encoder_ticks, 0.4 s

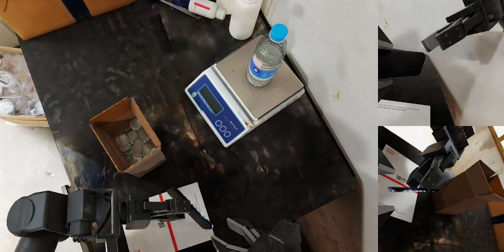R joints 35 -44 -7 -157 -71 50 -13, 249 -84 134, 50 67 -55, 57 -73 -38, 44. L joints -15 36 -30 -95 -28 -60 -40, 306 1 102, -7 -95 -30, -25 31 -92, 42. Camera 311 -36 866, 23 0 -97, -12 -99 -3
2449,1544,1966,258,1239,2617,1904,44,1873,2452,1708,965,1726,1369,1592,42

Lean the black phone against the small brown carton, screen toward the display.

2454,1543,1964,261,1242,2616,1910,40,1867,2442,1706,971,1718,1364,1597,32
